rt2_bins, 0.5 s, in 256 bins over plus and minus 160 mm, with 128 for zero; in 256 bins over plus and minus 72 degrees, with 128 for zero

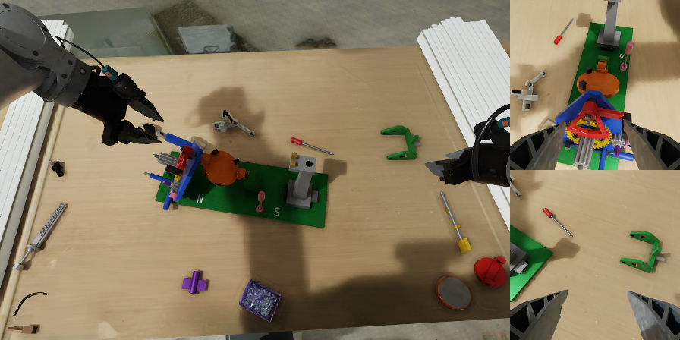R 371 -360 235, 54 19 -82, 34 -94 0, 50. L 455 191 254, 1 -58 -81, -100 1 -2, 49. Camera 101 15 757, 46 -2 -89, -5 -100 0

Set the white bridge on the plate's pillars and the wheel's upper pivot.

0 128 128 128 128 128 128 101 138 120 129 125 126 133 102
